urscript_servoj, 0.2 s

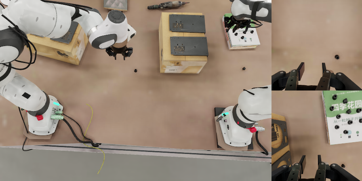R joints 5 -8 1 -141 1 132 7, 453 -474 196, -2 0 -100, -1 -100 0, 32. L joints -30 6 -26 -138 5 142 -59, 279 127 136, 0 1 -100, 2 -100 -1, 45. Camera -278 22 1205, 33 1 -94, 5 -100 1
servoj([0.0861, -0.1363, 0.0195, -2.4652, 0.0200, 2.3110, 0.1276]) # right
rq_move(162) # right
servoj([-0.5165, 0.1012, -0.4539, -2.4131, 0.0886, 2.4836, -1.0371]) # left
rq_move(125) # left

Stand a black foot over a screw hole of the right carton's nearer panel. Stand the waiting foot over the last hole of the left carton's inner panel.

servoj([0.0471, -0.0504, -0.0280, -2.4249, 0.0063, 2.3633, 0.0236]) # right
rq_move(160) # right
servoj([-0.5564, 0.2296, -0.4460, -2.3409, 0.1710, 2.5357, -1.1297]) # left
rq_move(127) # left
